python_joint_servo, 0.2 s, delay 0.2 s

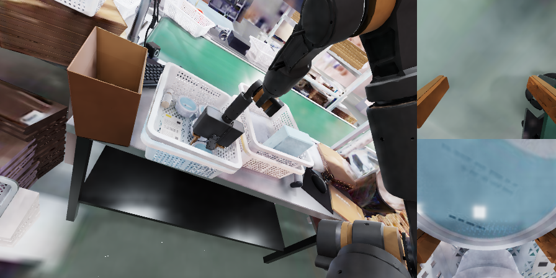R joints 71 96 43 103 66 49 143, 556 -523 57, 7 2 -100, 64 76 6, 64. L joints -83 -90 106 -103 18 47 -21, 269 410 -401, 21 -1 -98, 0 -100 1, 72. Base. Head -49 54. Camera 330 -29 509, 33 -73 -60, -58 -66 48
right.servo_j([1.243, 1.678, 0.759, 1.803, 1.154, 0.862, 2.495])
right.gripper.move(0.064)
left.servo_j([-1.456, -1.577, 1.845, -1.805, 0.318, 0.818, -0.362])
left.gripper.move(0.072)
base.move(0.000, 0.000, 0.000)
head.move(-0.850, 0.950)

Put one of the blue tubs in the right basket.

right.servo_j([1.242, 1.681, 0.752, 1.795, 1.150, 0.877, 2.557])
right.gripper.move(0.072)
head.move(-0.848, 0.949)
